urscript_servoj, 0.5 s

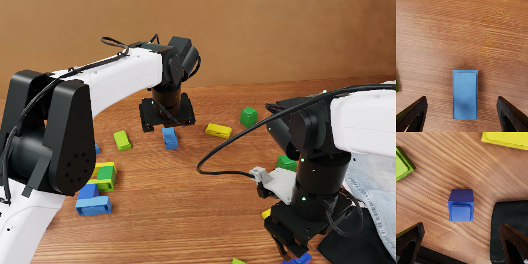R joints 13 79 47 -61 0 -19, 192 -202 77, -6 -2 -100, 54 -84 -2, 69. L joints -28 147 133 -57 -15 -35, 523 18 51, 39 8 -92, 16 -99 -2, 71. Camera -56 -36 543, 75 -3 -66, -6 -100 -3
servoj([0.2342, 1.3780, 0.8253, -1.0687, 0.0032, -0.3367]) # right
rq_move(66) # right
servoj([-0.4923, 2.5713, 2.3156, -0.9892, -0.2646, -0.6035]) # left
rq_move(61) # left

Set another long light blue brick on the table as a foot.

rq_move(64) # right
servoj([-0.4946, 2.5748, 2.1613, -0.8245, -0.2629, -0.5968]) # left
rq_move(65) # left
